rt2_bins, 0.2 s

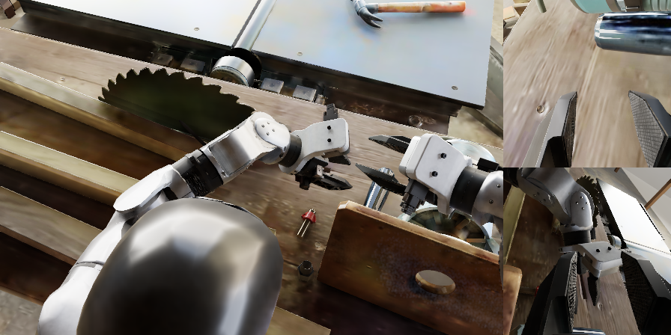R 318 -90 207, 34 91 -24, 85 -18 49, 31. L 403 -67 51, 31 -76 -57, -95 -27 -15, 37. Camera -73 -72 672, 57 19 -80, 32 -95 0

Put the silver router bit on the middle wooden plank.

0 128 128 128 128 128 128 160 116 127 130 138 131 103 141
